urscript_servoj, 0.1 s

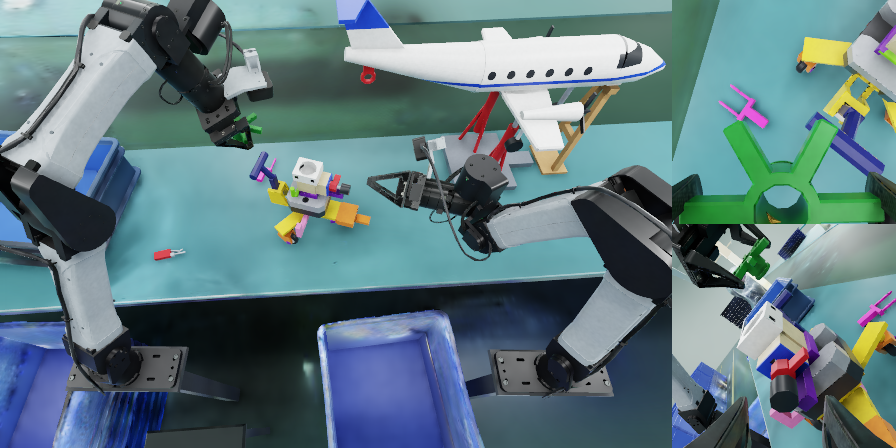R joints 31 106 40 65 -43 49, 319 -72 169, 27 96 -1, 63 -19 -76, 38. L joints -25 119 133 -85 10 40, 396 185 235, 21 -29 -93, -91 -40 -8, 82. Camera -85 -3 714, 49 1 -87, 1 -100 -1
servoj([0.5466, 1.8474, 0.6941, 1.1378, -0.7462, 0.8484]) # right
rq_move(156) # right
servoj([-0.4370, 2.0851, 2.3250, -1.4872, 0.1706, 0.7059]) # left
rq_move(43) # left

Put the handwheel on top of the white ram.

rq_move(153) # right
servoj([-0.5277, 2.0394, 2.3475, -1.5090, 0.1183, 0.5407]) # left
rq_move(74) # left
